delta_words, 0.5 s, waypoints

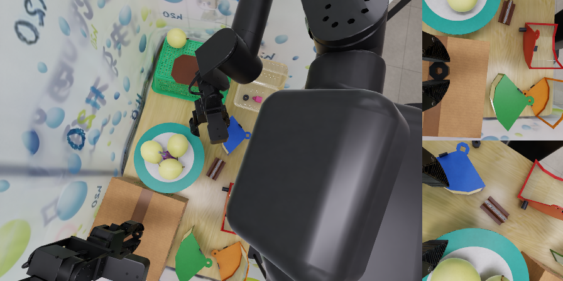R -4 749 153, 0 96 -27, -98 -6 -21, 76. L -205 638 -160, 20 98 -5, -23 0 -97, 25. Camera 973, 0 99 16, 100 0 0

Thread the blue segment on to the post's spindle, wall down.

R right 110 down 77 away 42 tipaway 7 ccw 21 close 24 L right 0 tipaway 0 close 25
